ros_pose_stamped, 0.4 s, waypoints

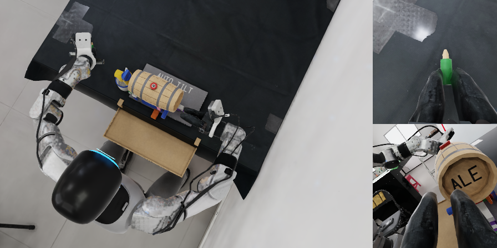R 307 -60 148, -6 100 -6, 83 2 -56, 15. L 364 355 44, 59 36 -72, 51 -86 -2, 11. Camera 101 -177 1220, 16 9 -98, 49 -87 0
right_pose: {position: {x: 0.3068, y: -0.0601, z: 0.1480}, orientation: {x: -0.631, y: -0.363, z: -0.303, w: 0.615}}
right_gripper: {position: 0.0155}
left_pose: {position: {x: 0.3645, y: 0.3555, z: 0.0439}, orientation: {x: -0.896, y: -0.241, z: -0.358, w: 0.107}}
left_gripper: {position: 0.0109}

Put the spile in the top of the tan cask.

right_pose: {position: {x: 0.3065, y: -0.0600, z: 0.1477}, orientation: {x: -0.631, y: -0.363, z: -0.302, w: 0.616}}
right_gripper: {position: 0.0150}
left_pose: {position: {x: 0.3786, y: 0.3433, z: 0.1143}, orientation: {x: -0.831, y: -0.126, z: -0.533, w: 0.092}}
left_gripper: {position: 0.0000}
